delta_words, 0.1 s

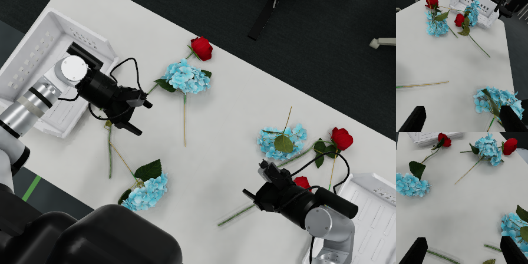R 173 1019 63, -56 68 47, 69 6 72, 91. L -167 1027 249, 72 57 -40, -24 -33 -91, 91. Camera 1244, 0 98 20, 100 0 0

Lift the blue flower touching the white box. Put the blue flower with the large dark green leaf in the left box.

R right 3 down 2 away 1 tipaway 0
